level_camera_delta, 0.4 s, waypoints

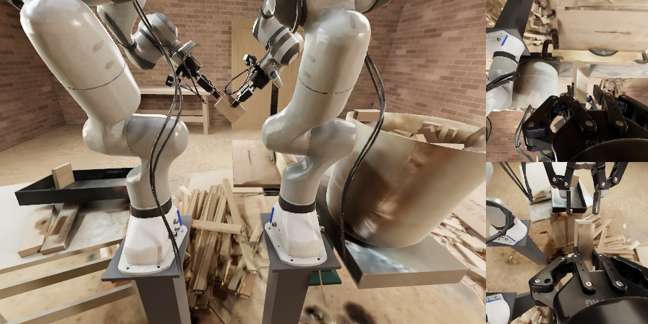R -29 177 899, -70 71 -6, -8 1 100, 24. L -103 141 892, 71 70 5, -8 1 100, 45. Camera 533, 1 45 89, 100 -3 0

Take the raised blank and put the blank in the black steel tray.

R500500500500500500476 L524524503499500499501
